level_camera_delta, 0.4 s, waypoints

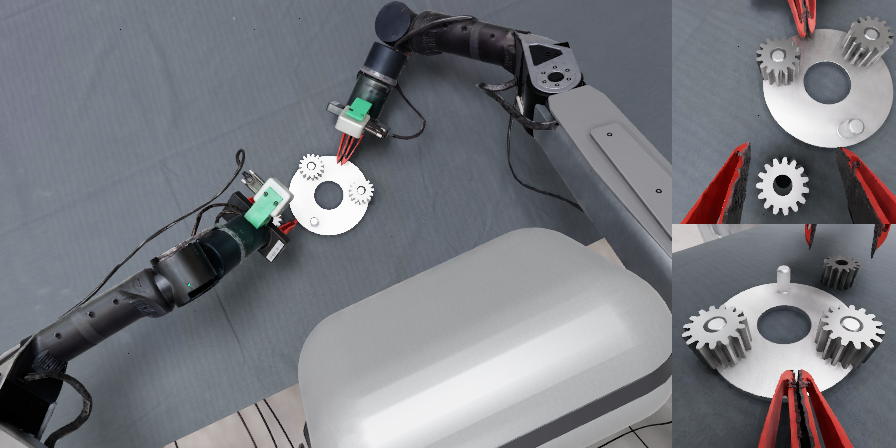R 13 884 228, -41 43 -81, -90 -1 44, 0. L -92 843 131, 43 77 47, 74 1 -68, 55. Camera 900, 0 99 13, 100 0 0

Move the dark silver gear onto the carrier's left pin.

R502505498501500499500 L634499530501456498501
